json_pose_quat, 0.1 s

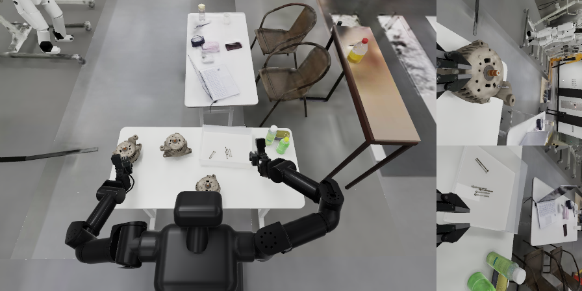R 524 -284 213, 70 11 -71, 15 -99 0, 18. L 530 463 132, 86 22 -46, 24 -97 0, 8. Camera -107 -46 1430, 49 -3 -87, -1 -100 3
{"right": {"position": [0.524, -0.284, 0.213], "rotation": [0.029, -0.922, -0.070, -0.381], "gripper": 0.018}, "left": {"position": [0.530, 0.463, 0.132], "rotation": [0.065, -0.848, -0.104, -0.515], "gripper": 0.008}}

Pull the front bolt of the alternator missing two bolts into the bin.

{"right": {"rotation": [0.028, -0.922, -0.069, -0.381]}, "left": {"gripper": 0.000}}
